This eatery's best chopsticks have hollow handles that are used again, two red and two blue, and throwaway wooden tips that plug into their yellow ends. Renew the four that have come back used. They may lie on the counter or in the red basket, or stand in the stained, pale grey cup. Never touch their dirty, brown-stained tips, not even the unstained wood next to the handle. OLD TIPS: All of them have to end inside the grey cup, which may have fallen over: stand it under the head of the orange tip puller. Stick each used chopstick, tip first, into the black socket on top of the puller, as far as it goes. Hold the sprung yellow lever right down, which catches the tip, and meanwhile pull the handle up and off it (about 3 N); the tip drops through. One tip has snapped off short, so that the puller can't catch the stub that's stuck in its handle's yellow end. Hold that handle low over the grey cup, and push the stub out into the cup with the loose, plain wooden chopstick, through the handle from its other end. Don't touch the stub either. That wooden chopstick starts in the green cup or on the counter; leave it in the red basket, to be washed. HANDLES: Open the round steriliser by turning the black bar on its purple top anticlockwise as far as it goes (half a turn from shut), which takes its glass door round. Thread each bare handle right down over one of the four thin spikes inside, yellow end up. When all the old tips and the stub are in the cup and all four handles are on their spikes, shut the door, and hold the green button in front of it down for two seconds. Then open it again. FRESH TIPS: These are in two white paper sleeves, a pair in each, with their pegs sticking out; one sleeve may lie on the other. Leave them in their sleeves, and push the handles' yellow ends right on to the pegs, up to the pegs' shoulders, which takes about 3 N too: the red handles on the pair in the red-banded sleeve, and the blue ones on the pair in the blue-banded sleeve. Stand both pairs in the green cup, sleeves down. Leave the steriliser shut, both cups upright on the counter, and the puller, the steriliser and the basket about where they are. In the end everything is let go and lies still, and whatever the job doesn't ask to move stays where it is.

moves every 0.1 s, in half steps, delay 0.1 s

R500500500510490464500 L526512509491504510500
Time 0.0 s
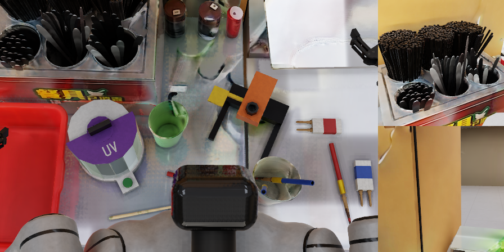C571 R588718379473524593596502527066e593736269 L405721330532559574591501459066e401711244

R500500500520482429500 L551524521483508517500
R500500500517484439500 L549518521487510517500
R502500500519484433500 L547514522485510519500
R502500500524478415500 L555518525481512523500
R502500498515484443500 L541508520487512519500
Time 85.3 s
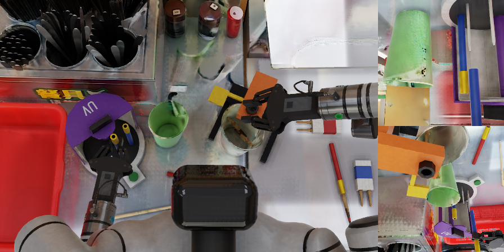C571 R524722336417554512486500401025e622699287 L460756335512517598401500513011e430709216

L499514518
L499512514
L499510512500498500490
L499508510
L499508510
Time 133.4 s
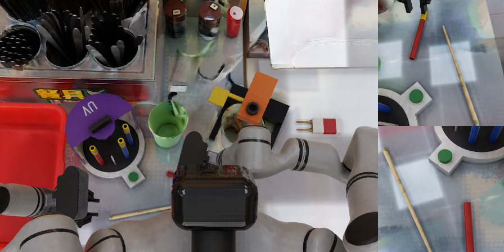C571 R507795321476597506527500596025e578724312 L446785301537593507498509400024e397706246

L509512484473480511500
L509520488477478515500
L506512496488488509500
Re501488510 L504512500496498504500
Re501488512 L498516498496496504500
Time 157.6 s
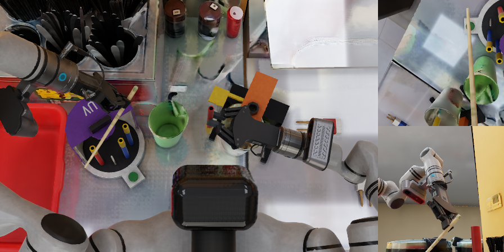C571 R508735338406475521522500598011e602730277 L468722340555583503451529582004e398684304

L438550499493492518497
L458532498495496512497
L458534496495496512497
L450540497495494514497
L438548497493492518497
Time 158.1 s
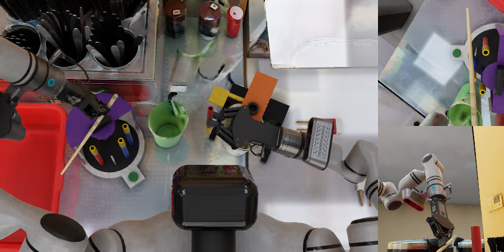C571 R508735338406475521522501598011e603730277 L455732340545589501444527578004e396684301

L458532498495496512497
L458532498495496512497
L446540495493494516497e491490486
L436546495493492518497e489490483
L458528500497494512497
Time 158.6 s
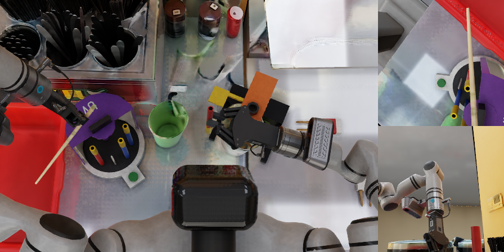C571 R508735338406475521522501598011e603730277 L444741339534594498438524575004e394684298

L458530498497496510497
L448538497495494512497
L438546495493492516497
L460530498497496512497
L460532498497496510497
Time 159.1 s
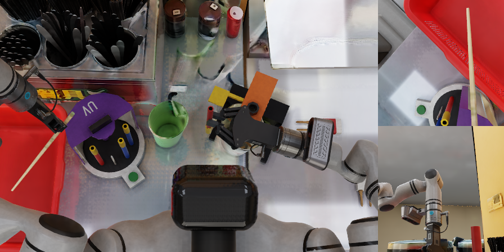C571 R508735338406475521522501598011e603730277 L431750338524597496432520571004e393685296

L450540497495494512497
L440546493495492514497
L462530496497496510497
L460534496495496510497
L452542498495496512497
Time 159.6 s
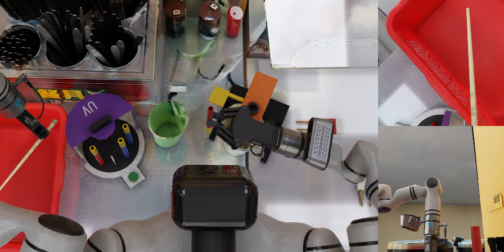C571 R508735338406475521522501598011e603730277 L419759337514599493428515568004e392687294

L444548495497494514497
L464534496497496510497
L466538496497494512497
L460548498497494514497
L452556496495494516497
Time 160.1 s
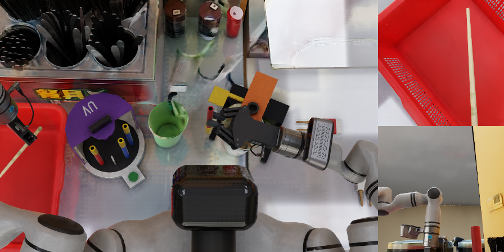C571 R508735338406475521522501598011e603730277 L407770336503600491423508564004e393690293

L468538496497496510497
L482544501497496510497
L482562501497494514497
L486570499497496516497
L496566502498498508497
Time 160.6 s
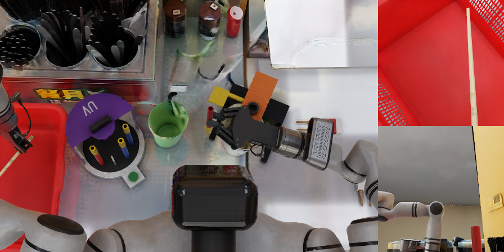C571 R508735338406475521522501598011e603730277 L401782335492599488420501560004e395695295

L502558504
L504548502
L504536500
L502530500
L500526502
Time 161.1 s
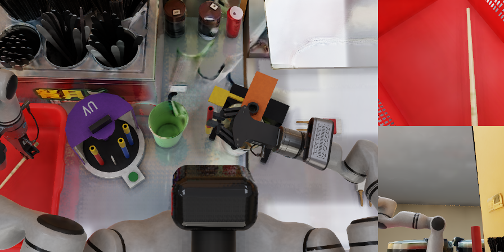C571 R508735338406475521522501598011e603730277 L400794335491599487419500559004e398702296

L500522500
L500518500
L500514500
L500508500
L500508500
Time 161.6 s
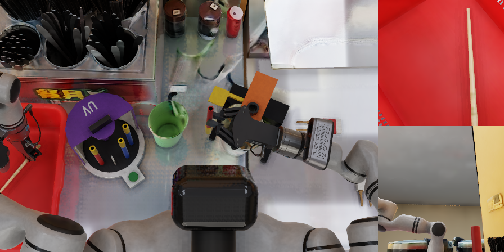C571 R508735338406475521522501598011e603730277 L400799335491599487419500559004e399704296

L500512500
L500514500
L500510500
L500506500
hold
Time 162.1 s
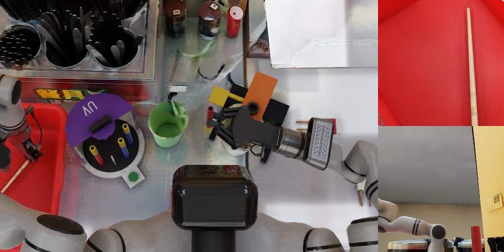C571 R508735338406475521522501598011e603730277 L400801335491599487419500559004e399705296

L500502500500500502515
L500500500500500502515
L502500500500500500512
hold
hold
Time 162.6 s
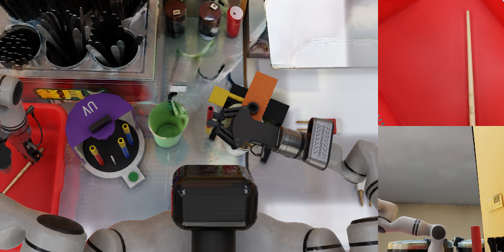C571 R508735338406475521522501598011e603730277 L401801335490599487419500559017e399705296

hold
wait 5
L500456502
L500412502
L498394504508496494500
L500400500513492489500
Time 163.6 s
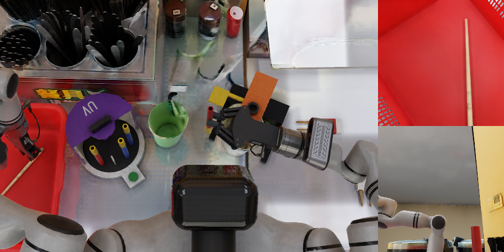C571 R508735338406475521522501598011e603730277 L402790336492599488419501559017e397701295

L511418491515488481500
L526432491519486477500
L541446486517484473500
L549452486517484473500
L555460487517484473500
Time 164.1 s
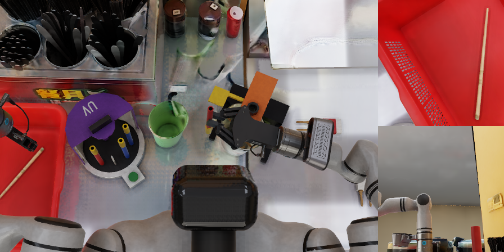C571 R508735338406475521522501598011e603730277 L412770335516599506414511550017e389693279

L559466485516484471500e496516432
L559472485514484471500e501524434
L563474487514484469500
L563476489514484469500
L563478489514484469500
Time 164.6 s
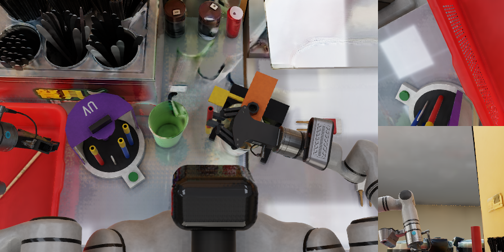C571 R508735338406475521522501598011e603730277 L427761333539589523413527542017e390697263

L563480489514484467511
L565482491512486467511
L564484493512486467507
L566482495512486467500
L538490496480458461500
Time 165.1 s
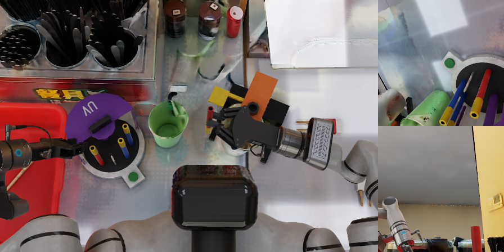C571 R508735338406475521522501598011e603730277 L444757331558572538419547535027e395705250

L512496499448432457500
L498500500436426459500
L498502500436426459500
L498502500436426459500
L498502498436426459500
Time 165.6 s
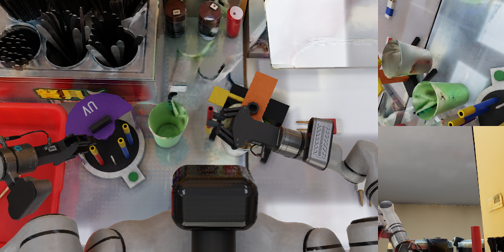C571 R508735338406475521522501598011e603730277 L445756331561569540450572451027e396703246

L496500500434426459500
L496500500434426459500e486460499
L496500500436426459500e486458497
L496502498436426461500
L524496497468456464500
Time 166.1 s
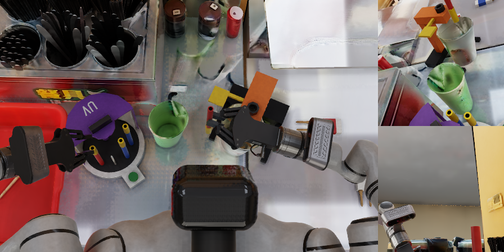C571 R508735338406475521522501598011e603730277 L445756331560569540527529408027e395698244

L552488495500484468500
L567488489510490464500
L566486493510488464500
L566486493508488462500
L566486495510490462500
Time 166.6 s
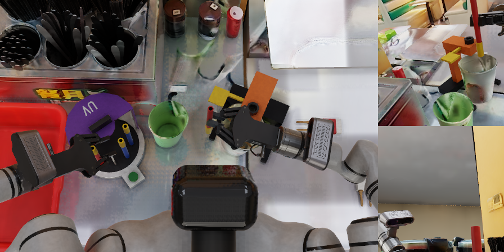C571 R508735338406475521522501598011e603730277 L459753329572550548542524413027e402705237

L566488493510490462500
L570486494508492462500
L572486494508492464500
L572486494508494464500
L544490496505496476500
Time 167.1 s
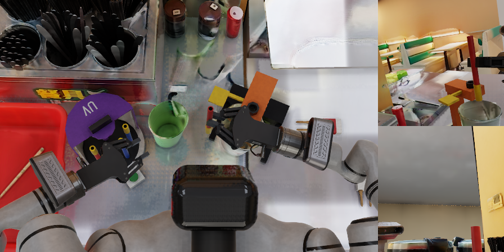C571 R508735338406475521522501598011e603730277 L476751327580522556554516417027e417719231

L544490502505496476500
L560488501505496472500
L550490499505498478500
L544488508505498478500
L547490512505498476500
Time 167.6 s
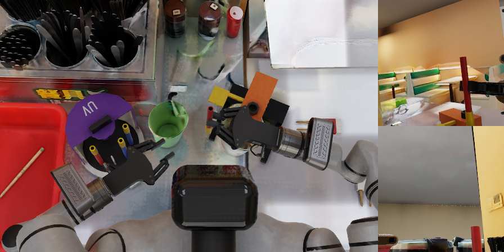C571 R508735338406475521522501598011e603730277 L488749327581502559558508419027e429726231

L552486511505500476500
L530490508503500486500
L521490511503500490500e497508512
L521492513502500492500e491506514
L519496513502500494500
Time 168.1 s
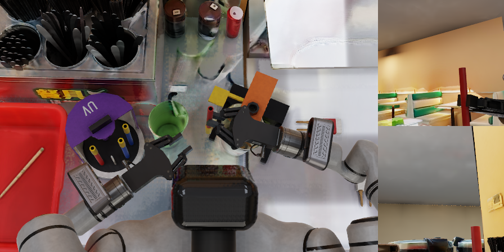C571 R508735338406475521522501598011e603730277 L498746330580488559559502420027e435731235

L515498511502500494500
L514496509
L514494507500500496500e490502507
L512496507e484500507
L508500504500500496500
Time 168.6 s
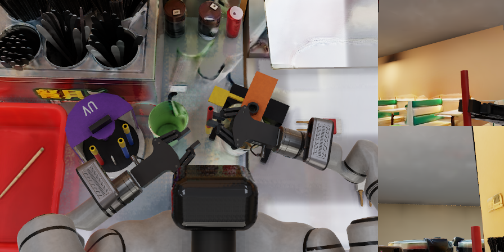C571 R508735338406475521522501598011e603730277 L501745332579485559560501420027e435733237

L508500504
L510498505
L508498502e490500507
Le488498505
hold
